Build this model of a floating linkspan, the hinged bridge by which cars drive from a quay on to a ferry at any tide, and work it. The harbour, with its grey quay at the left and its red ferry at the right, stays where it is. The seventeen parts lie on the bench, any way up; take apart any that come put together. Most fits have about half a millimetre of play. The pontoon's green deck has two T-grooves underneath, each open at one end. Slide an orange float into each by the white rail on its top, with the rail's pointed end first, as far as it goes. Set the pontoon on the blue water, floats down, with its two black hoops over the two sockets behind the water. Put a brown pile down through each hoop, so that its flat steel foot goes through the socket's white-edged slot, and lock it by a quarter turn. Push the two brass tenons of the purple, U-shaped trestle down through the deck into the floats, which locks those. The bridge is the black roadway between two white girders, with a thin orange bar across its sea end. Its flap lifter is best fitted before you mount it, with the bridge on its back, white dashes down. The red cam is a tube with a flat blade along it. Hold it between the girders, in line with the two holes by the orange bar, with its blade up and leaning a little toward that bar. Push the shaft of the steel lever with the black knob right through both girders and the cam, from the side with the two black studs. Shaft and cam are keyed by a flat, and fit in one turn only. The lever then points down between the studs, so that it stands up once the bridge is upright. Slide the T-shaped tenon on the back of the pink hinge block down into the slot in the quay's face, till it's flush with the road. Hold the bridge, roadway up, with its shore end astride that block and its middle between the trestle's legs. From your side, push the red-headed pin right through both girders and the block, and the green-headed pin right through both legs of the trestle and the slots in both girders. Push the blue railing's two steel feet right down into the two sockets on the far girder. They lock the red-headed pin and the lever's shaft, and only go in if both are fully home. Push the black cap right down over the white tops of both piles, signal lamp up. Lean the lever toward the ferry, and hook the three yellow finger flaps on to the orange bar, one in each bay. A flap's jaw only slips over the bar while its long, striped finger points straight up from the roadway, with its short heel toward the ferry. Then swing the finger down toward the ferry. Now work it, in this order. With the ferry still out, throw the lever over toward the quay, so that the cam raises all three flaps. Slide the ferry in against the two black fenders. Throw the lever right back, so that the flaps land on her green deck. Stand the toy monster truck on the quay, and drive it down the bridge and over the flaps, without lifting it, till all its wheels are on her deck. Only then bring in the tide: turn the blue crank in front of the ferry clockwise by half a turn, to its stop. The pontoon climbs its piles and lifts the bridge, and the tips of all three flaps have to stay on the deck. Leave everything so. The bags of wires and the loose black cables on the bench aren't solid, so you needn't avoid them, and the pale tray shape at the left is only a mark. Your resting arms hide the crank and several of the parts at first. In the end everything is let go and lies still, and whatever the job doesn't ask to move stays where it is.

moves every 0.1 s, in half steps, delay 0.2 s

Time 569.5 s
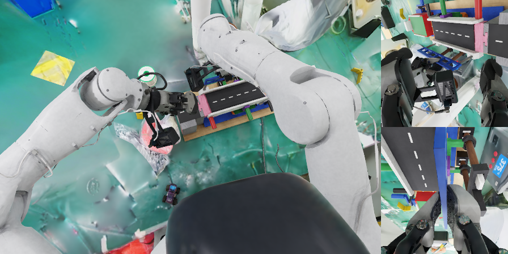C577 R534713342521598502470504595006e557611283 L501685305571570502430571495070e409626241

R500512500e512510508
R500512500e514512510
R496508499
R498504499
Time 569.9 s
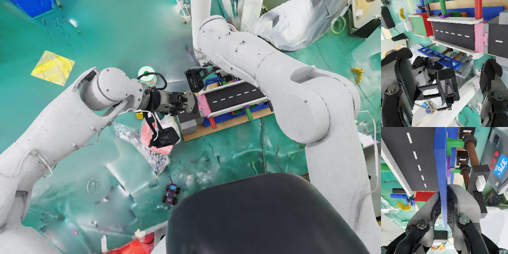C577 R534714342522598502470504595006e557612283 L501685305571570502430571495070e409626241

hold
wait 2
R498510499
R498518499
R498522499
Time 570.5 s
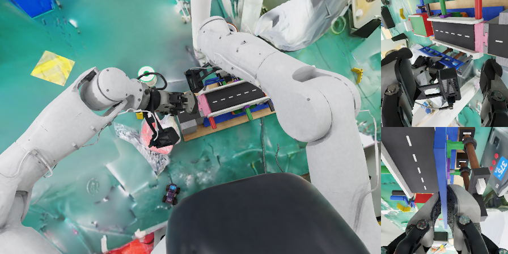C577 R534715342521598502470505595006e558614284 L501685305571570502430571495070e409626241

R497522497
R499524498
R498522499e510518509
R498514499e512516508
